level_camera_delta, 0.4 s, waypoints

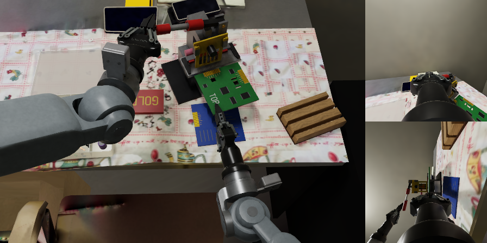R 88 794 468, -20 1 98, -1 100 -1, 4. L -67 602 591, 23 17 96, 97 -1 -23, 4. Camera 876, 0 88 47, 100 0 0

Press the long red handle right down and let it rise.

R496497511501500500496 L500500500500500500499
